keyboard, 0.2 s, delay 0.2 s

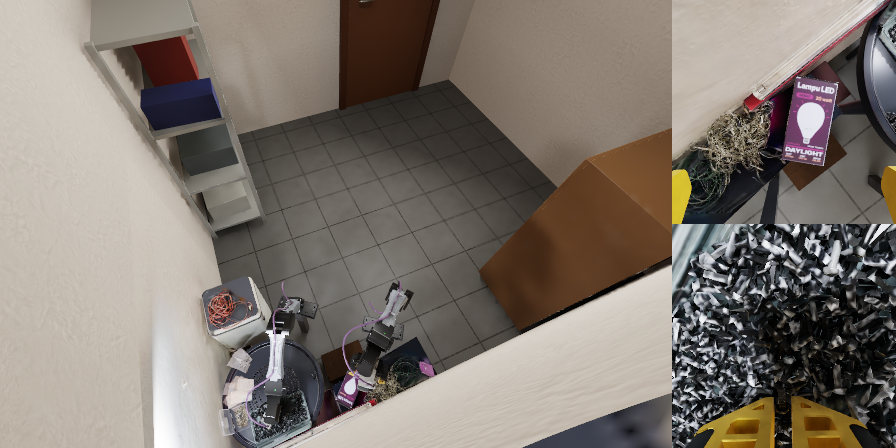R -232 1598 35, 6 95 -32, -84 22 49, 4. L 118 1337 144, -11 89 -45, -97 0 25, 93. Camera 1635, 0 85 53, 100 0 0

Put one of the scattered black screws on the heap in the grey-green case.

R> d1 r1 s1 z15
